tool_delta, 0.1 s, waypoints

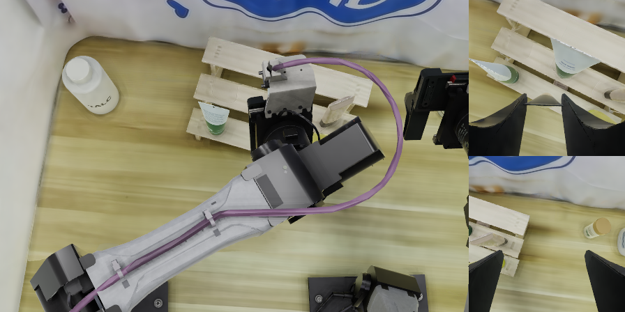R 275 607 205, -2 56 83, 100 -1 3, 87. L 54 705 204, -17 58 80, 98 5 17, 36. Camera 905, 0 98 20, 100 0 0

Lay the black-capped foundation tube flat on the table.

R500500500 L506505496498502497493
